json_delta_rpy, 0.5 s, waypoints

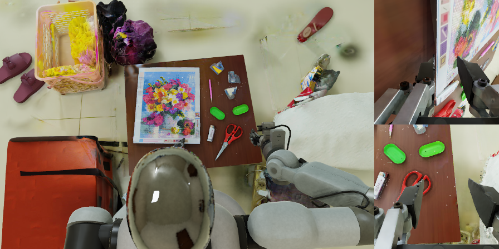R 380 -310 188, 64 3 -77, 2 -100 -3, 49. L 381 -7 29, 72 -28 -64, 66 -4 75, 25. Camera 11 -30 1397, 31 0 -95, -3 -100 -1

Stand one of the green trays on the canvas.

{"right": {"position": {"x": -0.1, "y": 0.2, "z": -0.1}, "grip": 0.53}, "left": {"position": {"x": -29.8, "y": 13.4, "z": 2.5}, "rotation": {"roll": 0.0, "pitch": 0.2, "yaw": 0.0}}}
